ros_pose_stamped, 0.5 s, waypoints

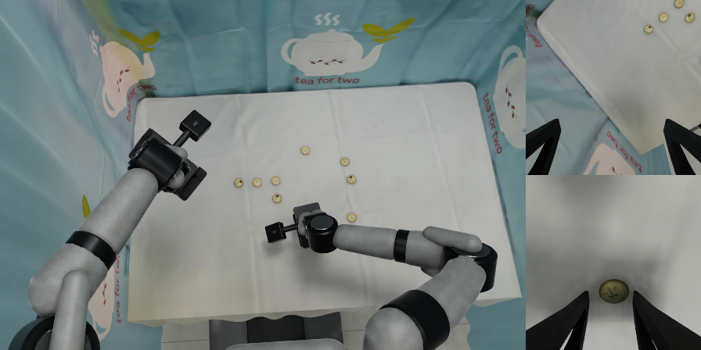R 328 -90 12, 0 0 -100, 98 18 0, 38. L 399 196 351, 29 2 -96, -63 -75 -20, 89. Camera 55 21 1258, 33 0 -94, -5 -100 -2
right_pose: {position: {x: 0.3282, y: -0.0896, z: 0.0118}, orientation: {x: 0.641, y: 0.767, z: 0.000, w: 0.002}}
right_gripper: {position: 0.0377}
left_pose: {position: {x: 0.3991, y: 0.1960, z: 0.3515}, orientation: {x: -0.927, y: 0.346, z: -0.134, w: 0.058}}
left_gripper: {position: 0.0889}

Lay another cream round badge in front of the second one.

right_pose: {position: {x: 0.3282, y: -0.0872, z: 0.0122}, orientation: {x: 0.637, y: 0.771, z: 0.001, w: 0.001}}
right_gripper: {position: 0.0225}
left_pose: {position: {x: 0.3989, y: 0.1958, z: 0.3514}, orientation: {x: -0.927, y: 0.346, z: -0.134, w: 0.058}}
